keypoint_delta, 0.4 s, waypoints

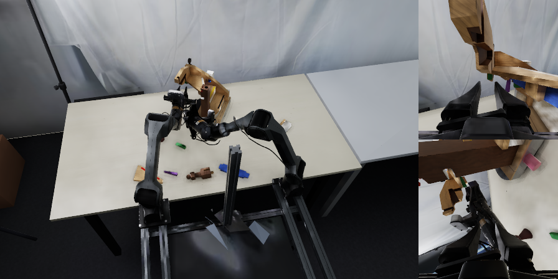R -107 998 953, -51 31 80, -3 92 -38, 30. L -133 995 1132, 16 -12 98, 99 3 -16, 25. Camera 1146, 0 78 63, 100 0 0

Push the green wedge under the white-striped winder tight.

R500500500500495501500503498 L498499496504497499495497500
